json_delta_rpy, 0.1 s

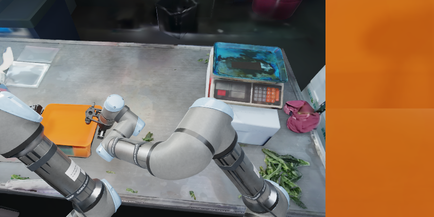R 475 335 39, 2 45 -89, 100 -6 -1, 49. L 488 609 40, -3 -42 -90, -100 6 0, 48. Camera 2 -32 956, 56 4 -83, 3 -100 -3

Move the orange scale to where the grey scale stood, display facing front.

{"right": {"position": {"x": 0.1, "y": 0.2, "z": -1.9}}, "left": {"position": {"x": 0.1, "y": 0.2, "z": -1.8}, "grip": 0.56}}
